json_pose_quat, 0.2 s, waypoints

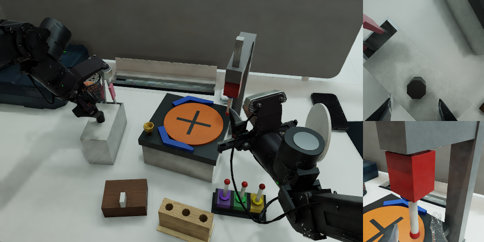R 439 -101 197, 84 54 -1, 54 -84 0, 27. L 433 248 147, 33 -26 -91, -62 -79 0, 42. Camera -26 -71 606, 70 15 -70, 20 -98 0
{"right": {"position": [0.439, -0.101, 0.197], "rotation": [0.199, -0.681, -0.198, -0.676], "gripper": 0.027}, "left": {"position": [0.433, 0.248, 0.147], "rotation": [0.069, 0.923, -0.318, 0.205], "gripper": 0.042}}

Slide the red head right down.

{"right": {"position": [0.422, -0.104, 0.215], "rotation": [0.244, -0.684, -0.256, -0.637], "gripper": 0.036}, "left": {"rotation": [0.068, 0.923, -0.319, 0.205], "gripper": 0.043}}
